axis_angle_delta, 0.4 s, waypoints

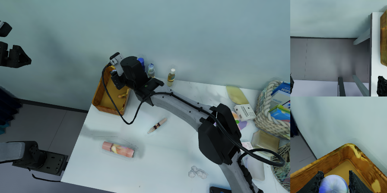R 398 161 172, 53 74 -41, 82 -58 2, 30. L 275 446 322, 49 1 -87, 2 -100 1, 94. Camera -5 -52 710, 49 9 -87, 18 -98 0

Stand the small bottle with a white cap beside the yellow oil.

right position: 0.6 -6.6 6.3; rotation: -0.37 -0.48 -0.80 9.7; gripper: 0.0
left position: 0.0 0.0 0.0
